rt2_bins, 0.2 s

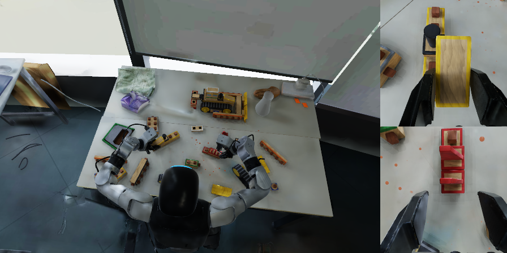R 327 -168 66, 16 46 -87, 94 -34 -1, 51. L 344 155 75, 40 -58 -71, -81 -59 2, 31. Camera -153 -39 1107, 51 3 -86, 7 -100 0

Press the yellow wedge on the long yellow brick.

0 128 128 128 128 128 128 95 131 131 126 128 128 128 255
